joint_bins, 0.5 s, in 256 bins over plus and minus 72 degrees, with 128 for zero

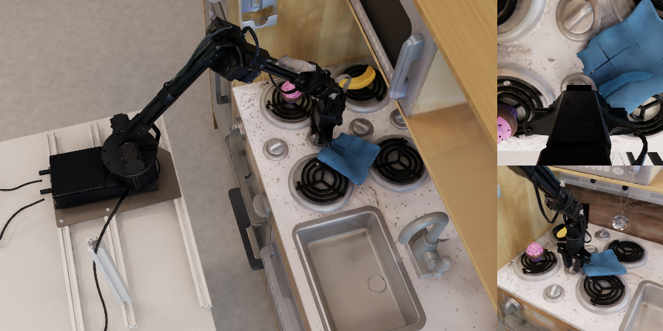R joints 8 45 1 2 46 3, 377 51 26, -2 1 -100, 5 -100 -1, 21. Camera 81 -606 1148, 11 48 -87, 98 -22 0

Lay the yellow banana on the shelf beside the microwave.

128 125 128 128 130 128 109
